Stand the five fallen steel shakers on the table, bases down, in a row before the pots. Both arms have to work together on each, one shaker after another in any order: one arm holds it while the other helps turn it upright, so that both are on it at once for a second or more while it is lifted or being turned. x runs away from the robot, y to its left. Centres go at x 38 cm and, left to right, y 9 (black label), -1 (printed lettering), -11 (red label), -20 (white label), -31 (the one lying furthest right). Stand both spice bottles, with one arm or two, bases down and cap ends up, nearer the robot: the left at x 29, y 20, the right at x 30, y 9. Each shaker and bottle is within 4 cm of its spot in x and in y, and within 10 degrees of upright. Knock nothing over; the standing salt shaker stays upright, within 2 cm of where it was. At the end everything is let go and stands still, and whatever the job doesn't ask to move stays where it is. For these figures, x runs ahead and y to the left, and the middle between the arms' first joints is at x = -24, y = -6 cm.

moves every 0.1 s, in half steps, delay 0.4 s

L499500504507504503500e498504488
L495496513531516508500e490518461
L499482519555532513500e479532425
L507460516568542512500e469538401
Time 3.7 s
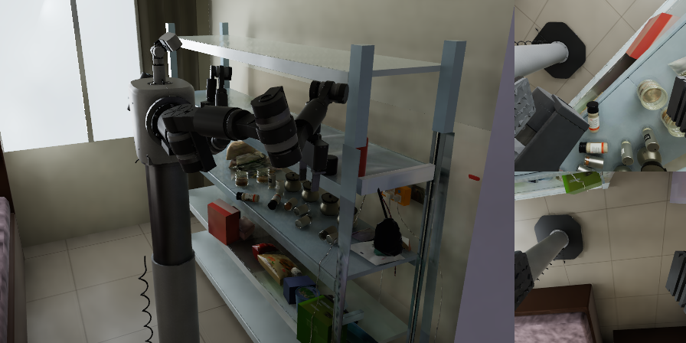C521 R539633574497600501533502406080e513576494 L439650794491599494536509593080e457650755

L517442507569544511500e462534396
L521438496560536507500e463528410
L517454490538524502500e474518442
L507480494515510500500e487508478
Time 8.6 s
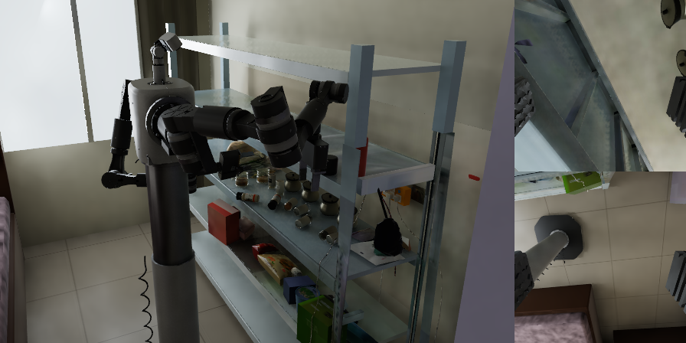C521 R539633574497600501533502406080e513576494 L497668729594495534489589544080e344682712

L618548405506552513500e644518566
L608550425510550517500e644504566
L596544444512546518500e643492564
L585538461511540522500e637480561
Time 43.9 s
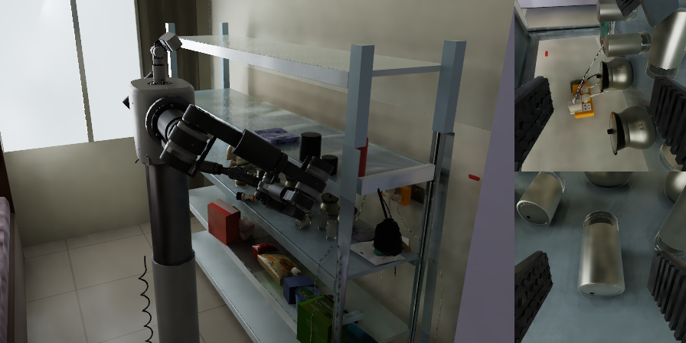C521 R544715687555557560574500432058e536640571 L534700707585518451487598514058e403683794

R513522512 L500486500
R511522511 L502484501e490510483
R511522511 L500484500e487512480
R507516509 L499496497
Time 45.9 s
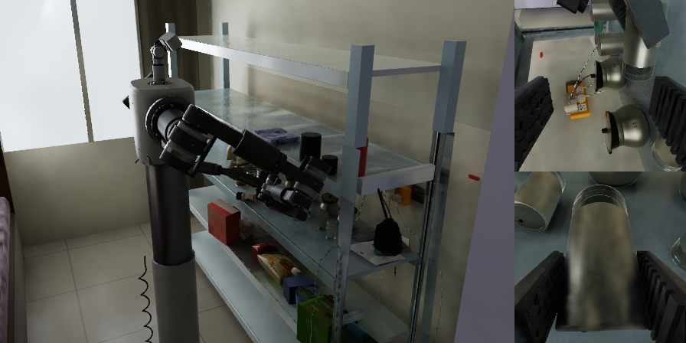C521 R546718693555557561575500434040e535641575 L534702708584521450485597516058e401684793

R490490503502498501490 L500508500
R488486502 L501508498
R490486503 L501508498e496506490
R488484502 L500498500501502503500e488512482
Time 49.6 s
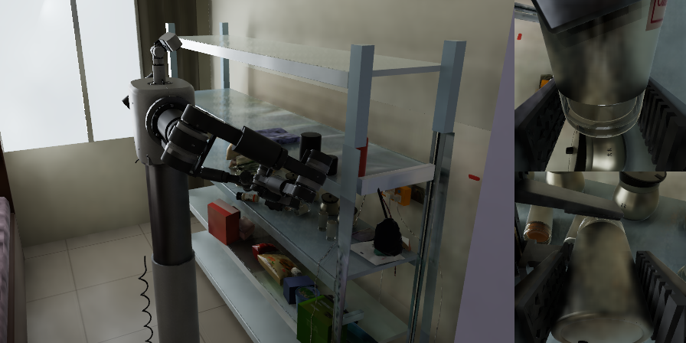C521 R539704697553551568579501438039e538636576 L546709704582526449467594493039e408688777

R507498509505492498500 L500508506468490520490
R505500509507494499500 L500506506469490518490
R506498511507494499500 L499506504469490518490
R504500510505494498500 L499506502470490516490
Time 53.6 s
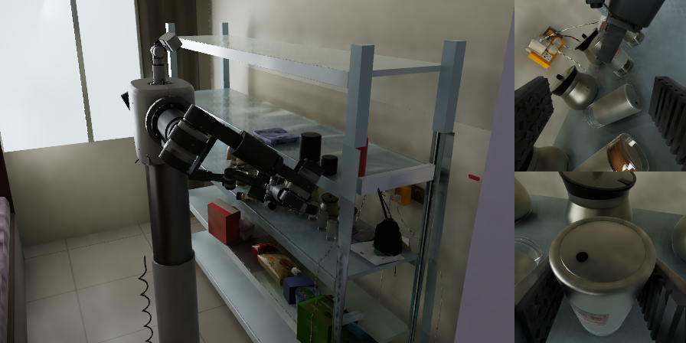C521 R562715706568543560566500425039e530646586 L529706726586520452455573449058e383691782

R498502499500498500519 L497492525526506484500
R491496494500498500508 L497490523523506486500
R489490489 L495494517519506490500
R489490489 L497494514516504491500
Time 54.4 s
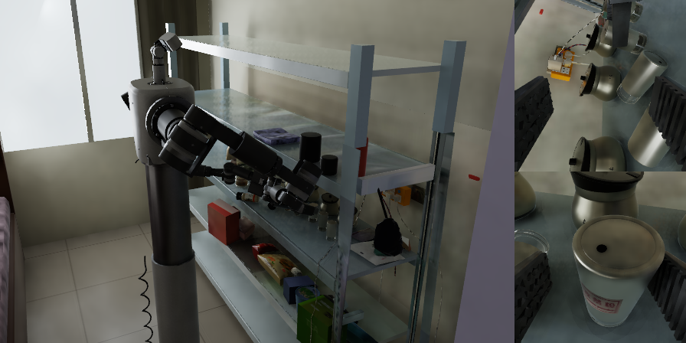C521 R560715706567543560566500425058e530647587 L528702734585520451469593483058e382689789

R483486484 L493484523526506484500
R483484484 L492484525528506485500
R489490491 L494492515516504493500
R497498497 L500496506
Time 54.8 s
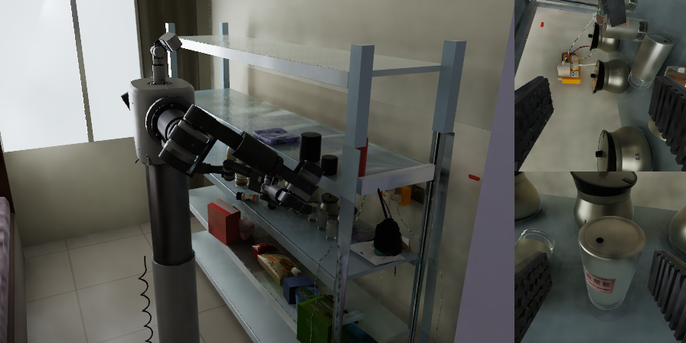C521 R557712703568543560566500425058e531647584 L526700738585520451478598502058e381688793

hold
hold
hold
hold
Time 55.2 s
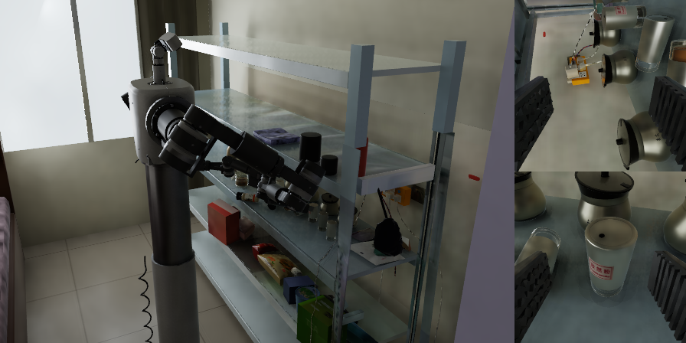C521 R554710701567543560566500425058e531646582 L525697742585520451486598517058e380686796

hold
hold
R475502531499500502500e492502536
R425506580495498507500e475502594
R406500596495496507500e468500608
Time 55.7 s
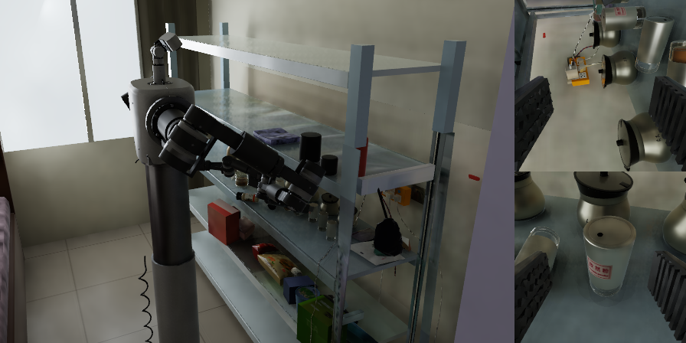C521 R554710701567543560566500425058e531646584 L525697741585521451486598517058e380686796

R444492559e480498561
R484496519
hold
hold
hold
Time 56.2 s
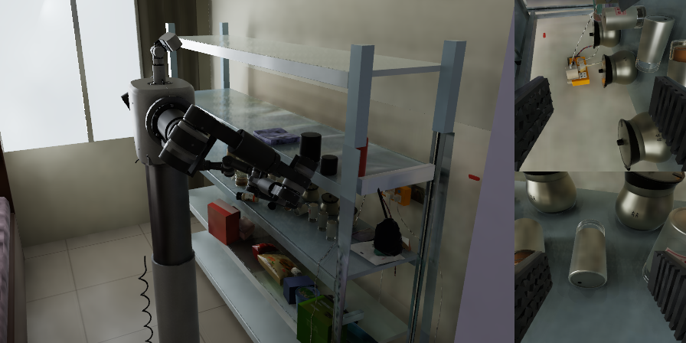C521 R542711713565547559567500426058e528646596 L525697741585521451486598517058e380686796

R504508506 L500502500
R511514511 L503504499
R513518512 L503506497
R513518512 L503506497
R513518512 L505506498
R512518513 L505506498
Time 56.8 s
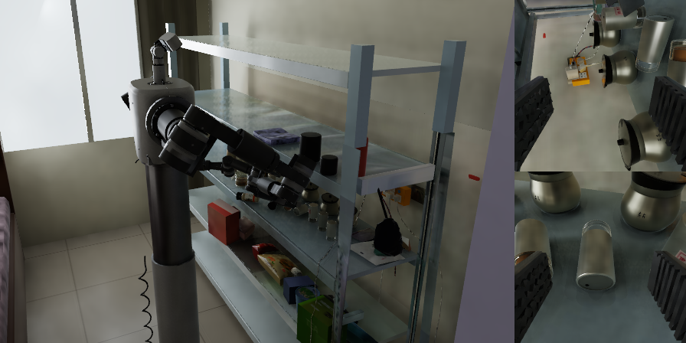C521 R542712714566547559567500426058e527646598 L525698742585521451486597518058e380686796

R512518513 L503506497
R510518513 L503504497
R511518511 L503504497
R511518511 L505504498
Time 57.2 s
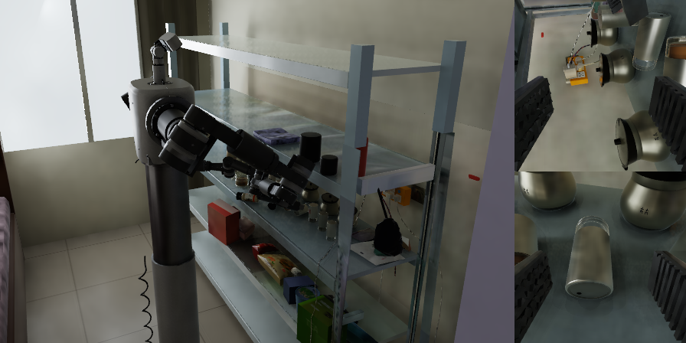C521 R546716716566547559567499426058e525647599 L526699742585521451486597518058e380686796

R513520512 L505506498
R512520513 L503506497
R510518513 L503506497
R511520511 L503506497
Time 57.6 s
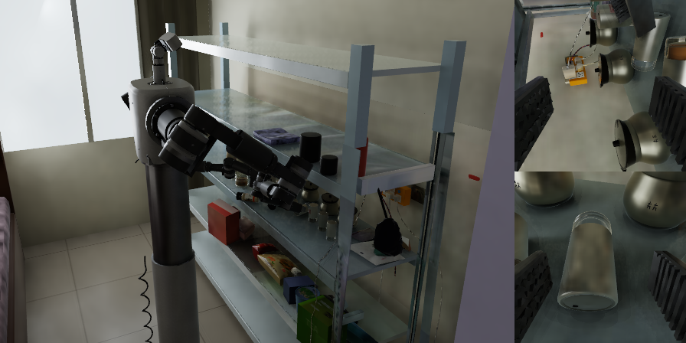C521 R548719719566547559567499426058e524649601 L527700742585521452486597518058e381687795

R508514507 L504506495
R502510505 L504506495
R501504503499500502469 L503506497
R499502502499500502469 L505504498
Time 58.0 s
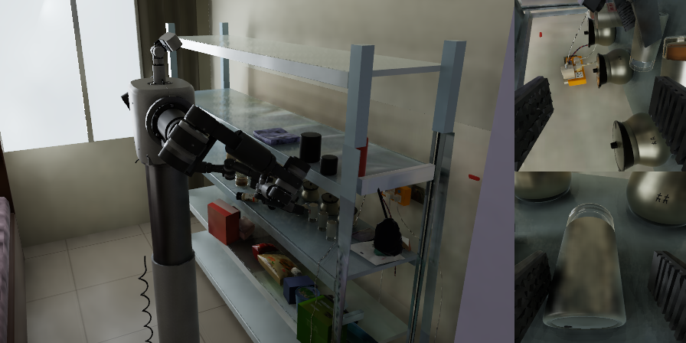C521 R551723721566547559567499426058e522650603 L528701741585521452486597518058e381687794

R502500501500500500484e495510496 L505504498
R502500501500500500489e494510493 L505504498
R498492499500500500489 L503506497
R496478500501498498489 L504506495
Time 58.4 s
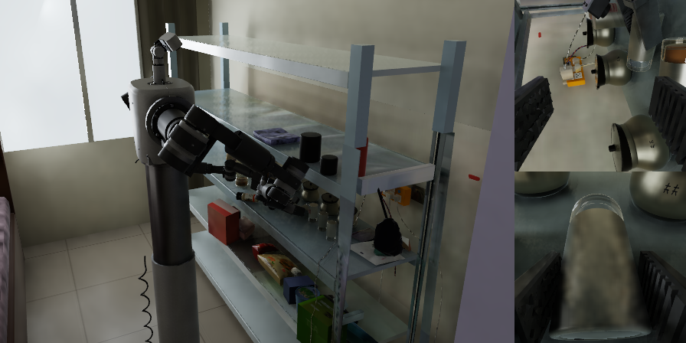C521 R551725722565548559567500426041e521651605 L528702741585521452486597518058e382688793

R493472501 L504506495
R493474501503498499490 L503504497
R490474503 L505504498
R488476502500496500490 L505504498
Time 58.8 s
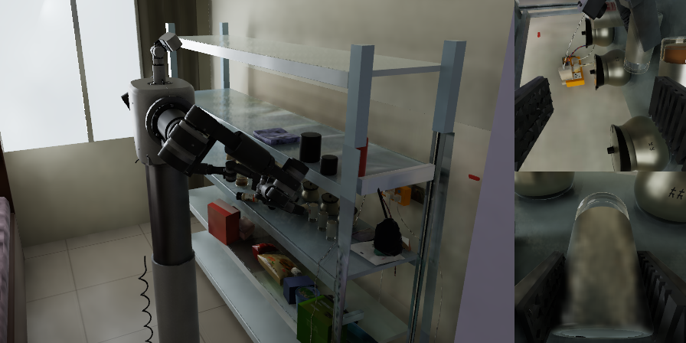C521 R550724723565548559567500426039e520651604 L529703740585521452486597518058e383688792

R486476503 L504504495
R487474501501496498490 L504506495
R484476502503496497490 L506504496
R486478503503496499490 L506502496
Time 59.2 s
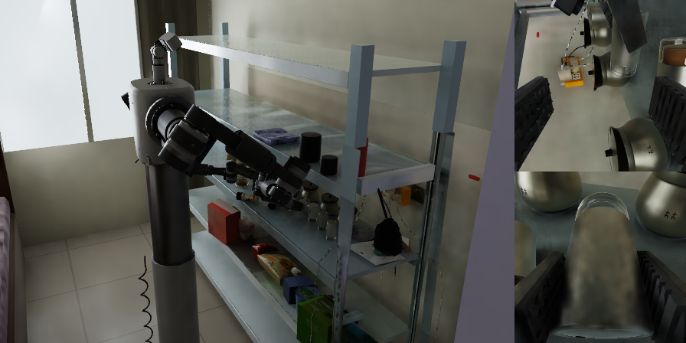C521 R548718724564547561569500427039e522649603 L530704740585521452486597518058e384688791

R491488501 L503502497
R493486501501498498490 L503500497
R490484503 L503500497
R490486503501498498490 L503500497
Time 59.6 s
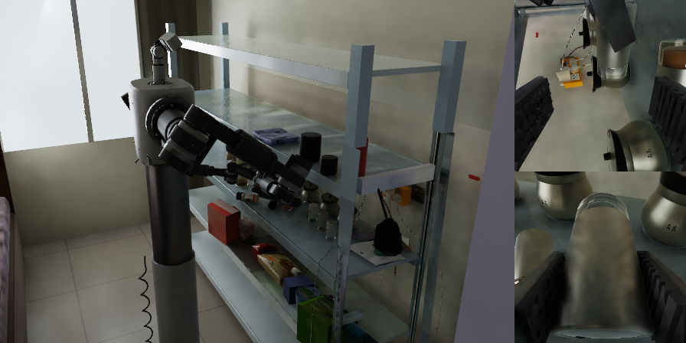C521 R545714724563546563571500429039e524648602 L531705739585521452486597518058e385689790

R488484502501496498490 L506494496
R484480502501496498490 L509486495
R484476502503496499490 L510484496
R483476504503494499490 L510484496
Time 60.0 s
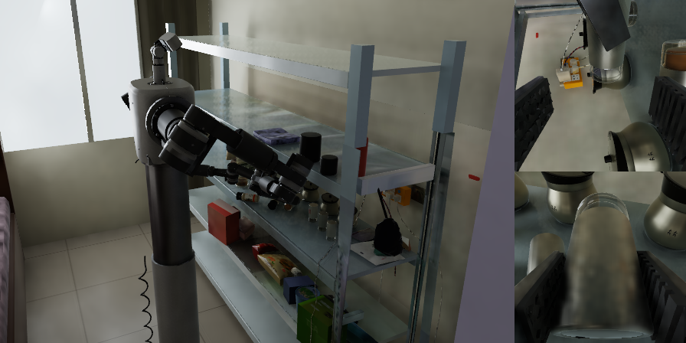C521 R543711724562545564572500430039e525647602 L532705739585521451486597518058e386689789

R486476503 L510484496
R488476504501496498490 L511484494
R492484503 L506490496
R500494500 L503496499
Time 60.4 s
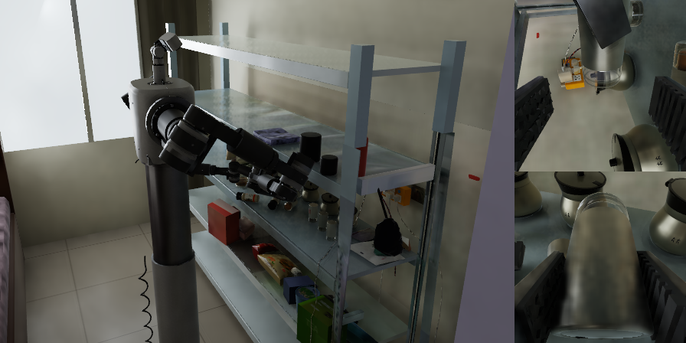C521 R539707724561544566574500433039e526645601 L533703738585521451486597518058e387688790

hold
hold
hold
hold
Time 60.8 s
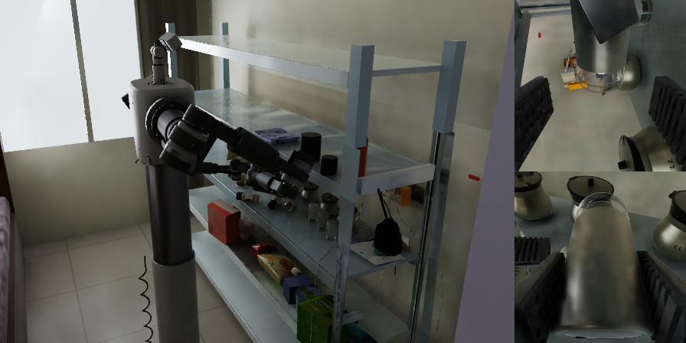C521 R537704725559543568575500434039e527644601 L535701737585521451486597518058e389688791

L507502494498502499500
L513506488
L517506483
L517504483
L519504484
L519504486498502499500
L519504486
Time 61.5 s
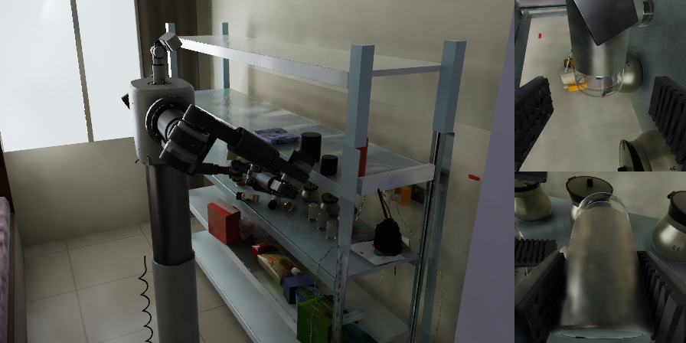C521 R537704725560543568575500434039e527644601 L537701735584521451486598517058e391688789

L520504487
L521502485500500500493
L521502485501500498493
L513502490501500498473
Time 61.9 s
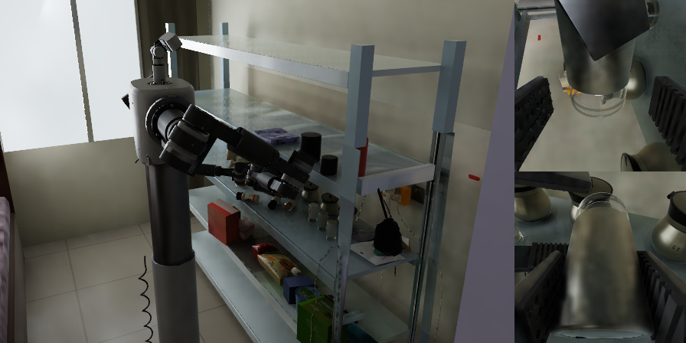C521 R538704725560543568575500434039e527644601 L540703732584520450487598517058e395688786

L504500495500500500475
R499498502500500500509 L500500500499500502489
L500500500500500500489
R501496503503498499500 L503504503487498510489
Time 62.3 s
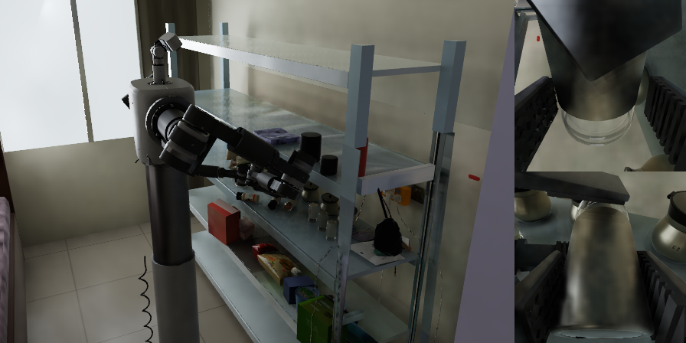C521 R538704725560543568575500434039e527644600 L544703730584520450487598517046e398688783

R505494504505496498500 L502506505474496522490
R505494504507496499500 L504504506473496524490
R505494504507496499500 L504504506474496522490
R505494504505496498500 L504506506472494521490
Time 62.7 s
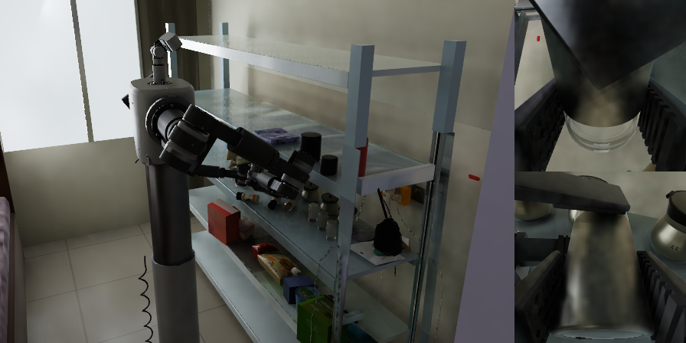C521 R538704724560543568575499434039e527644600 L545703729584520450485598515039e399688783

R507494505505496498500 L502506505472494521490
R506492507505496498500 L499504502471494523490
R505494504505496498500 L501504503471494523490
R505494504505496498500 L501504503472492521490
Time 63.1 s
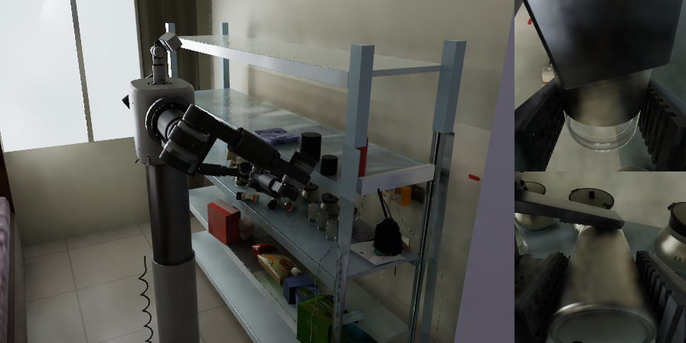C521 R539702726558538572577501437039e528644598 L545705730582524448469595494039e401687785

R507494503505496498500 L499504502470492520490
R505494504507496499500 L498502499470492520490
R505494504506496500500 L498502499470492522490
R505494504504496500500 L498502499470492520490
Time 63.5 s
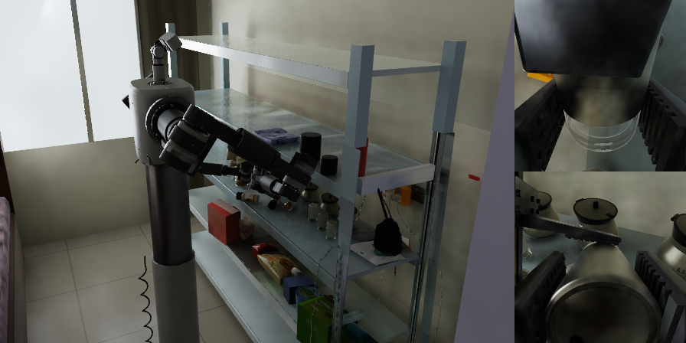C521 R540700727556534575580502439039e528644597 L545706730580526446454584472039e402687786

R507492505505496498500 L500500500470492520490e500506485
R506494507505496498500 L499500497470492520490
R505494504505496498500 L499498497470490520490
R505494504507496499500 L498498495468492520490
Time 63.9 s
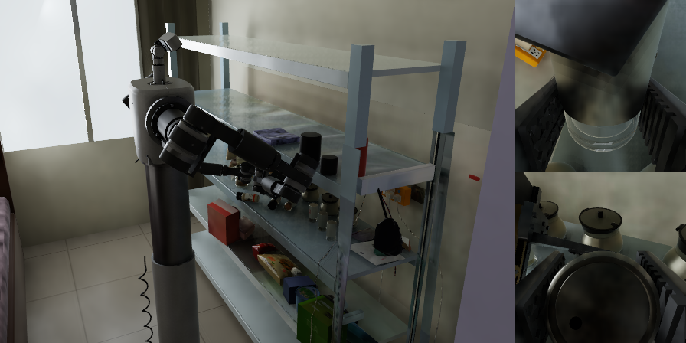C521 R541698728554530579582504443040e529645595 L544707731579527445444567452039e402687785

R505494504507496499500 L498498495469492518490
R505494504505496498500 L498498495468490520490
R505494504505496498500 L496496494470490520490
R504498501503498499490 L497496497483494510514
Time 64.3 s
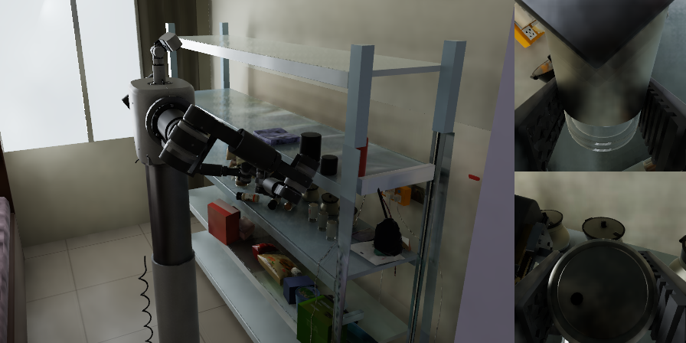C521 R542696730552525582584505446040e529645594 L544707730578526444439545435039e401688783

L500498500497498503514
L493498508500500500506
L483498515
L478500517
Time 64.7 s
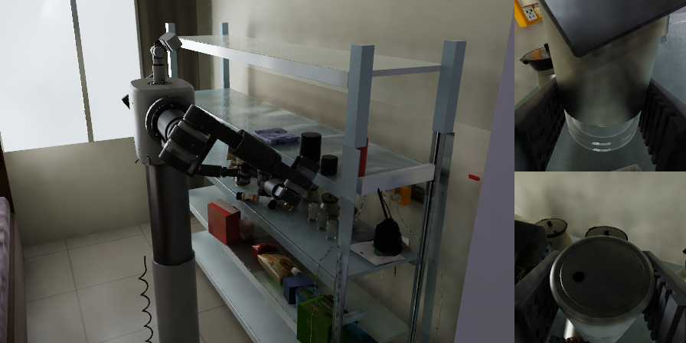C521 R543695731550521584585506448040e529646593 L543707729579525444439521424043e401688782

L477500519
R504508501497502501490 L477500519
R510518502495504502490 L477498519
R513522501495506502490 L477498519
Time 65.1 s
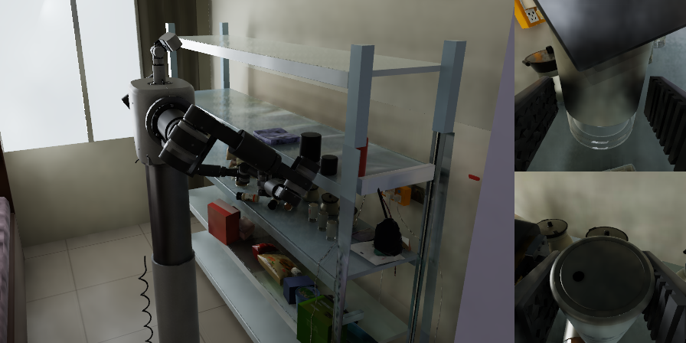C521 R543695731550521584585506448039e529646592 L542706730579524443439520423053e399688782

R513522501495506502490 L477500519
R510522502495506502490 L477500519
R512522503495506502490 L477500519
R510524502495506502490 L481498516
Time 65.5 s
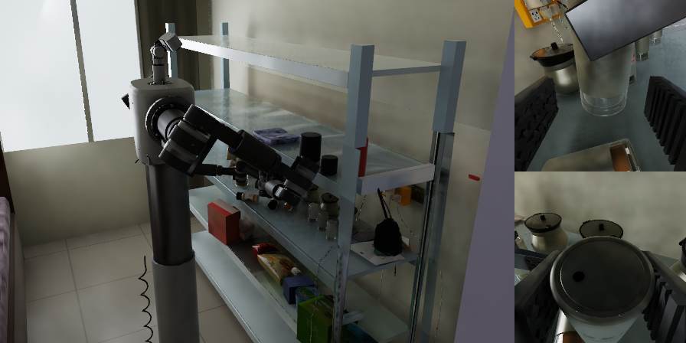C521 R545698730551524583584505446039e528646593 L537705733579524443439521424053e394689785

R510522502495506502490 L483498515
R510524502495506502490 L484498513500500500506
R510522502495508502490 L487498512500500500506
R510524502494508504490 L487498510
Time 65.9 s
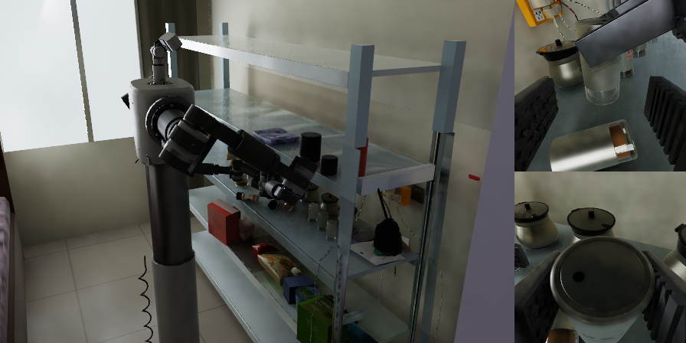C521 R547703730554528579582504442039e527647596 L533705737579524443439521424053e390689788

R509522504494506504490 L490498509
R510522502492508503490 L491498505
R508522501492510503490 L494496504
R507522503490512504490 L494496504
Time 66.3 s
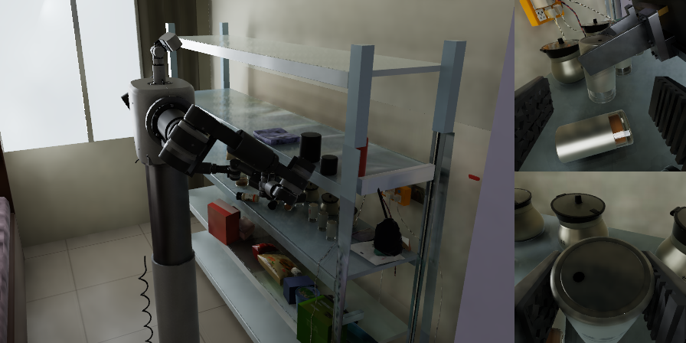C521 R550708730558532575578504438039e525648599 L530704739579524443439521424058e387688790

R506524500487516506490 L496496505
R500516504492510503506 L497498503
R498510506
R499508502 L499498502
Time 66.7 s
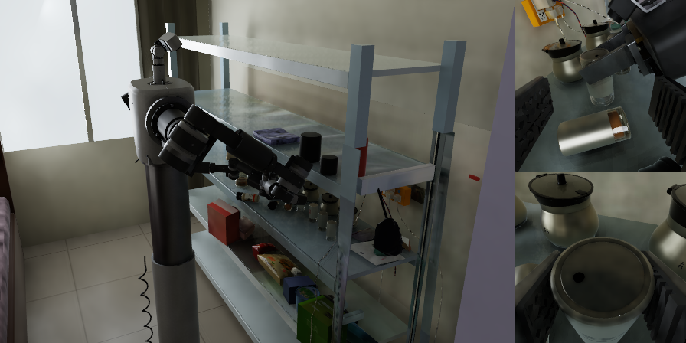C521 R552713730562538569574502433039e523648603 L528703740579524443439521424058e385688791

R498508499
R499508497500500500519e494512493
R499506497500498500519e495512491
R493500491500500500508
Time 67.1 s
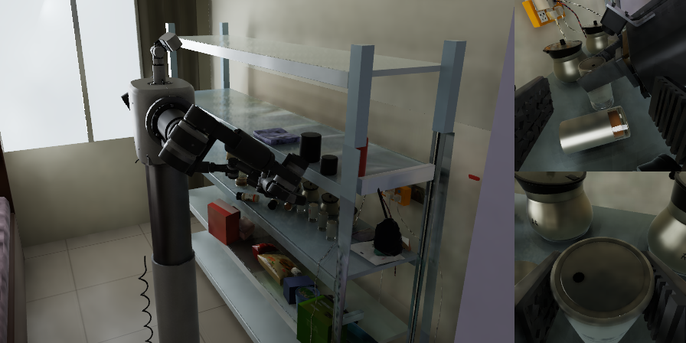C521 R553715731565542564570500429040e520648608 L527703740579524443439520423058e385688791

R490492487
R489492491
R488490487 L495494502
R485486483 L491488505
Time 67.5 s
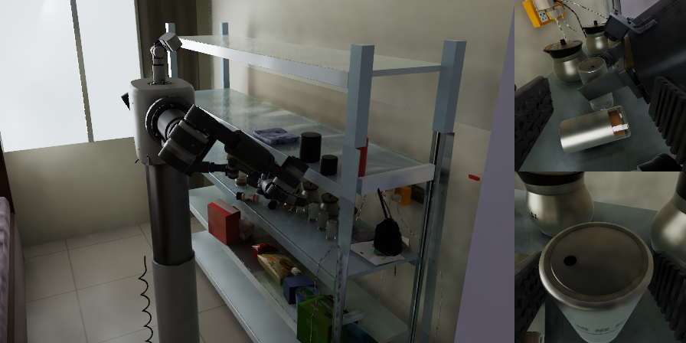C521 R552716731565542564570500429058e520650607 L527703740579524443439520423058e385688791

R483486483 L490484509
R483486483 L490484509
R483486483 L490486509
R485486483 L490486509
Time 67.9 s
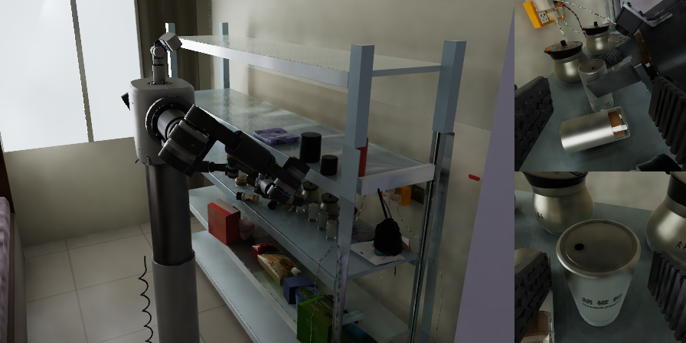C521 R549714728565542564570500429058e521650605 L527702741579523443439520423058e384688792

R491492490 L493492506
R499498497 L497498501
R501500498
hold
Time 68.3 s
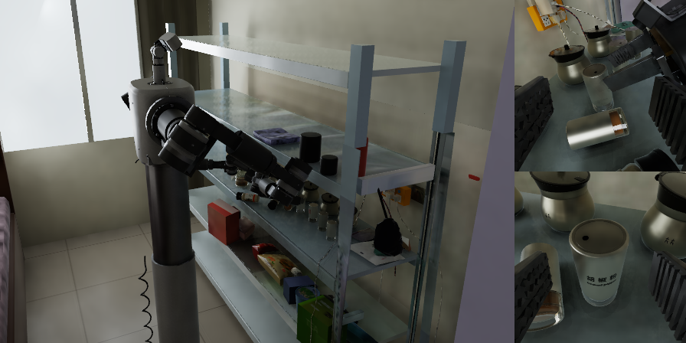C521 R546711725565542564570500429058e523650602 L525699742579523443439520423058e382687794

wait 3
R487504506499488502500e504500489
R453514516499464502500e513502467
R429518515500450500500e518504449
R441516502500460500500e513504458
R478508496500484500500e506502479
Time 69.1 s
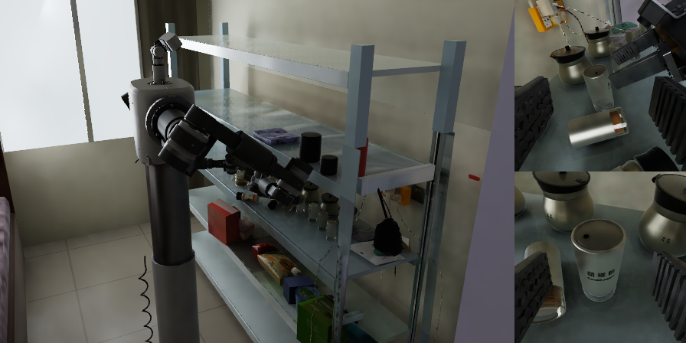C521 R544711724563542565572500430058e524650600 L524698743579524443439520423058e382686795

R500502496
hold
hold
hold
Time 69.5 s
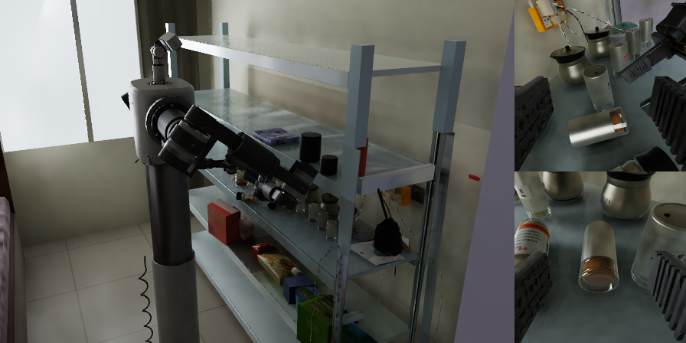C521 R533713727543542580588500453058e526650593 L524698743579524443439520423058e382686795

R503504510497500501494 L497494501509504493500
R507508520495500502494 L496490500519508486500
R511508526495500502500 L496488500521510485500
R509508527497500503500 L497486501521510485500
R510512523495502502500 L499486504521510485500
R508514523495502502500 L499486504521510485500
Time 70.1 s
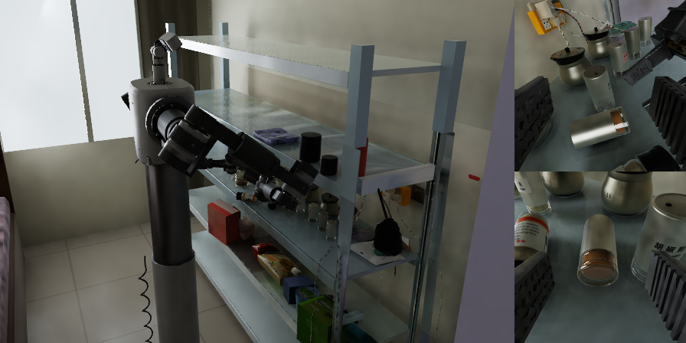C521 R533714727542544579588500453054e526649593 L524697743579524443438526426058e382686795

R506514522495500502500 L502488505522510483500
R507518520495500502500 L504490506522510483500
R508518518495500502500 L508494507521510485500
R507520516494500504500 L511498509521510485500
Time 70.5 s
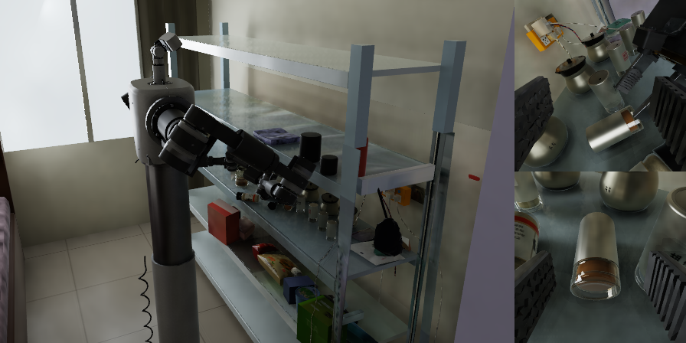C521 R536717732542548577588500452053e526647599 L523695743577524441437545436058e382685798

R509520516494500504500 L514502508521510485500
R509520516494500504500 L512504507521510485500
R504514512 L510504506521510485500
R503508508 L510506506521510485500
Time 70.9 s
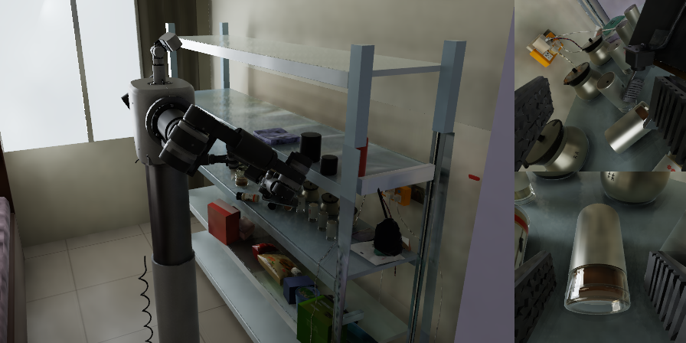C521 R537721735541552575588500452053e524646604 L524693744575524439439562450058e384684799

R501504503500500500474 L512506507522510483500
R499502502500500500474 L511506504522510483500
R499500502500500500488e496512494 L511506504521510485500
R500500500500500500489e495512491 L511506504521510485500
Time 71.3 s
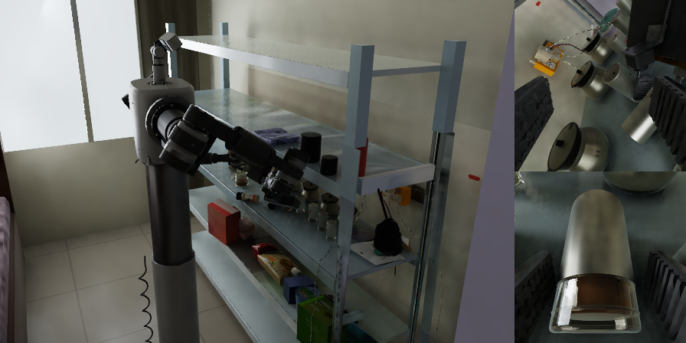C521 R539725738540555573588500452053e523644609 L526694746574526438444576466058e387683801

R501490498503500499489 L511506504521510485500
R500476500506500496490 L511506504519510484500
R500472500509500495490 L510506506519510484500
R503472499510500496490 L511508504521510485500
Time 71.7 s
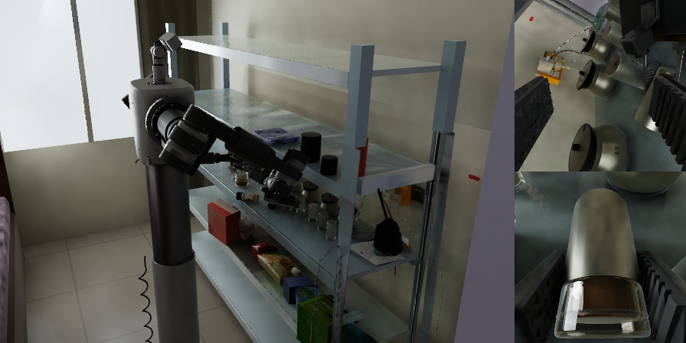C521 R538725739540555573588500453039e522645609 L528696747572528437452587484058e390682801

R503472499513500494490 L511506504521510485500
R503474497514500493490 L511504504521510485500
R501488496508502497490 L507502503512506492500
R503488497508502497490 L507502503509506493500
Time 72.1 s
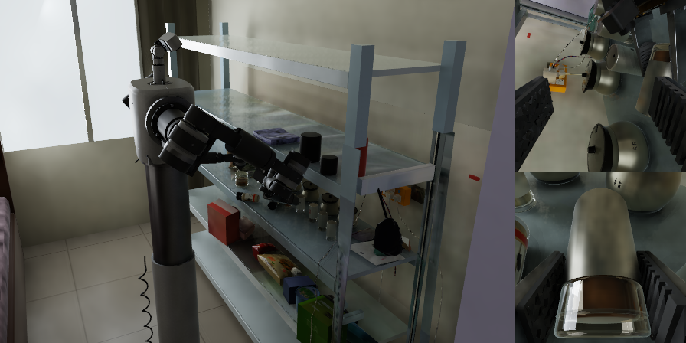C521 R538720739541550576588499453039e522647607 L530698748571530436463593502058e393682801

R504480500511500494490 L509502504515506489500
R503486497509500495490 L509500506514506491500
R503482497511502494490 L509494506515508489500
R504474500516502491490 L512486507519510484500e514494502
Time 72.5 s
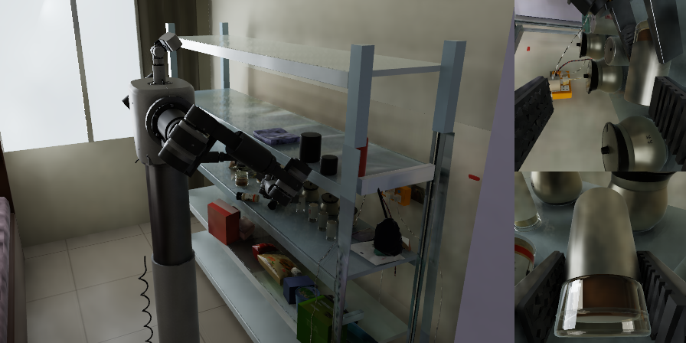C521 R539715739543542580588499453039e521651602 L532699749569532435472595516058e396681802

R503476497518500492490 L514484508522510483500
R504478495518500492490 L515482510522510483500
R504478495517502490490 L513484510521510485500
R504478495517502490490 L513484510521510485500
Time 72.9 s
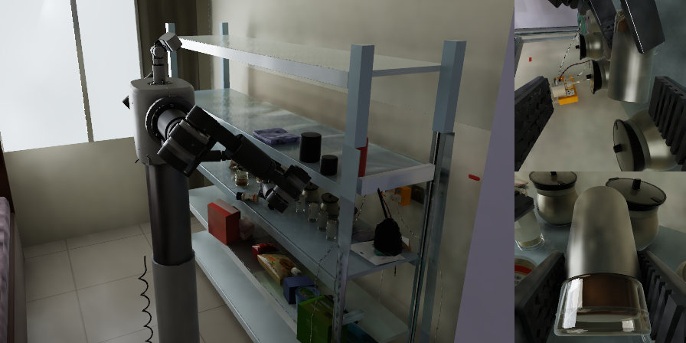C521 R539710740545532583588499453039e519656599 L533698750568533435481594528058e398680803

R501490496510502496490 L509490506513506490500
R502502494 L506494502
R503500497
R503498497
